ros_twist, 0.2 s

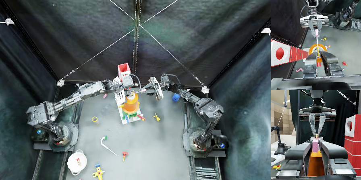R 232 -56 332, -36 87 33, 93 37 3, 10. L 207 15 350, 23 -67 -71, -95 -32 -1, 4. Camera -207 7 1226, 44 -2 -90, 4 -100 4

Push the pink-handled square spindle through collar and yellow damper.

right_twist: {linear: {x: -0.003, y: 0.005, z: 0.006}, angular: {x: 0.00, y: 0.00, z: 0.00}}
right_gripper: {position: 0.009}
left_twist: {linear: {x: -0.001, y: 0.002, z: -0.002}, angular: {x: 0.01, y: 0.00, z: 0.00}}
left_gripper: {position: 0.001}
